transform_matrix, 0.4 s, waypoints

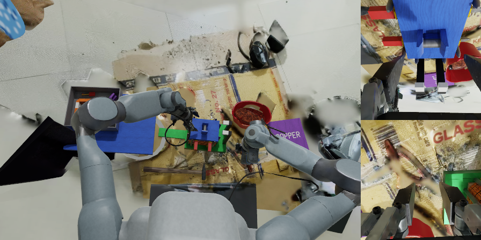R 381 -268 180, 0 0 -100, 4 100 0, 31. L 502 -47 229, -3 -50 -87, 100 -5 -1, 71. Camera 71 31 1518, 33 1 -95, 6 -100 1
right matrix: -0.999 0.042 0.000 0.381 0.042 0.999 0.002 -0.268 0.001 0.002 -1.000 0.180; gripper: 0.031
left matrix: 0.041 0.999 -0.031 0.502 0.866 -0.051 -0.498 -0.047 -0.498 -0.006 -0.867 0.229; gripper: 0.071

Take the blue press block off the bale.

right matrix: -0.999 0.043 -0.001 0.381 0.043 0.999 0.003 -0.268 0.001 0.003 -1.000 0.180; gripper: 0.032
left matrix: 0.042 0.999 -0.031 0.500 0.867 -0.052 -0.496 -0.083 -0.497 -0.006 -0.868 0.164; gripper: 0.072
